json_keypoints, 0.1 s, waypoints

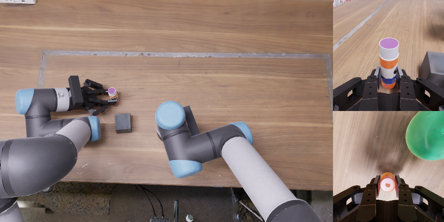R 437 42 45, 1 0 -100, -94 -34 -1, 25. L 581 244 40, 24 -83 -50, -96 -28 0, 25. Camera 158 49 1246, 30 0 -95, 2 -100 0
{"right": {"points": [436.4, 42.1, 165.4, 458.0, 50.0, 45.6, 416.1, 34.7, 45.3]}, "left": {"points": [551.8, 343.3, 100.5, 559.1, 237.3, 40.3, 602.2, 249.8, 40.2]}}

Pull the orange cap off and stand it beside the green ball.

{"right": {"points": [436.2, 41.5, 150.8, 446.0, 45.1, 30.8, 427.2, 38.2, 30.7]}, "left": {"points": [551.9, 342.7, 101.5, 571.0, 240.8, 40.3, 590.2, 246.4, 40.3]}}
